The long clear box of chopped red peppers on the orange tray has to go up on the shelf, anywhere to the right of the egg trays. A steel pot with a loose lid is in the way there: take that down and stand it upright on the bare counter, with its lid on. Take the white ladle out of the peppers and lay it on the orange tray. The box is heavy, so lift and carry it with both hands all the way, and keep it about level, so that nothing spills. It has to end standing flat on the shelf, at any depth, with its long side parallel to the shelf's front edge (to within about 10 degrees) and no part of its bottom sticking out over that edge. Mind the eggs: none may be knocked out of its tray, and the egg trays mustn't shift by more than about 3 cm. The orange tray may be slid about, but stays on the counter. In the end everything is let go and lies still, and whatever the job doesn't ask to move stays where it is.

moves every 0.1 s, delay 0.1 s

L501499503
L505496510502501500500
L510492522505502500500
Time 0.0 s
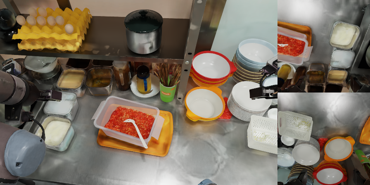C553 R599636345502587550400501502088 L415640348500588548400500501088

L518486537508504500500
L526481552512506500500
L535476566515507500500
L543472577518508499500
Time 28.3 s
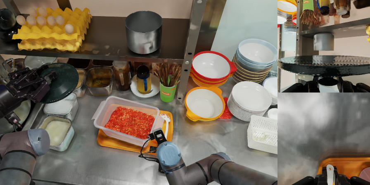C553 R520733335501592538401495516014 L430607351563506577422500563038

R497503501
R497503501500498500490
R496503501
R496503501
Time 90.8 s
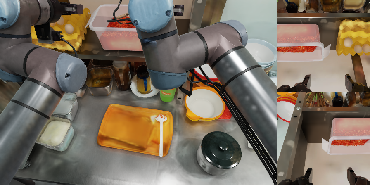C553 R513587395510550586401500511070 L438589404511549586401500512070

done
